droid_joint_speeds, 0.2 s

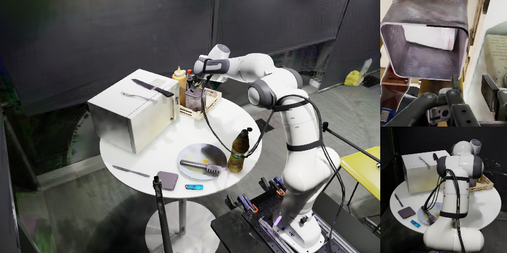R joints 5 33 -8 -85 26 143 -50, 821 9 190, 46 20 -86, -51 86 -7, 29. Camera -372 732 1031, 67 -39 -63, -50 -86 0

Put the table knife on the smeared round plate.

[0.35, -0.26, -0.10, -0.51, -0.30, 0.32, 0.33, 0.67]
